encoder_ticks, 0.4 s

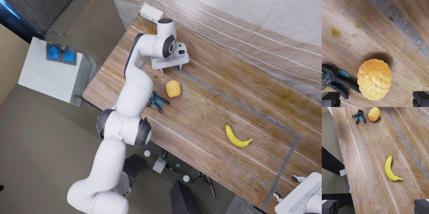R joints 13 -25 -26 -130 11 109 -40, 435 -325 427, 12 35 -93, 94 -35 -1, 78. L joints 10 62 -1 -47 -17 84 15, 702 307 146, -36 -36 -86, 67 -74 3, 74. Camera 356 156 1181, 13 9 -99, 51 -86 -1
2190,1759,1750,570,2175,3291,1596,78,2165,2754,2039,1516,1860,2998,2213,74

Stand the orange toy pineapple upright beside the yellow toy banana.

2190,1759,1750,570,2175,3293,1596,78,2158,2790,2040,1575,1879,2973,2210,78
